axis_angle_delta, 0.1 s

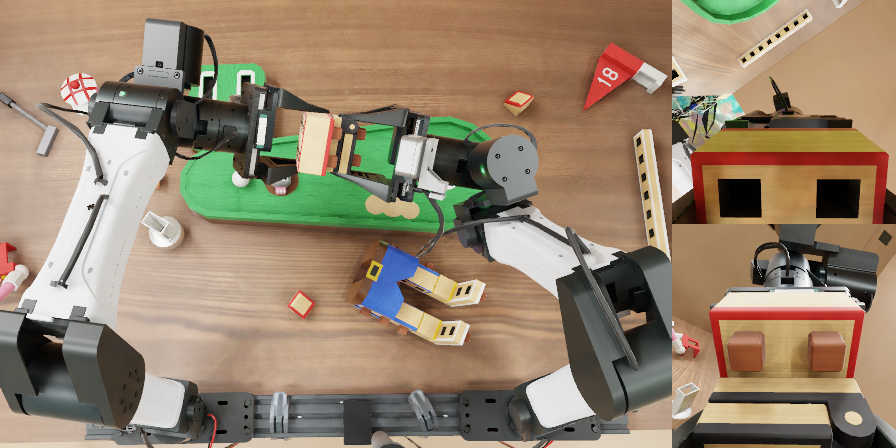R 316 16 281, 11 98 16, 84 -18 52, 63. L 328 51 274, 4 -92 -39, 83 -19 52, 64. Camera 32 22 907, 28 1 -96, -1 -100 -1

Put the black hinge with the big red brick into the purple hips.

right position: 0.1 0.0 0.0; gripper: 8.7
left position: 0.0 0.0 0.0; rotation: -0.39 0.20 0.90 0.1; gripper: 5.0
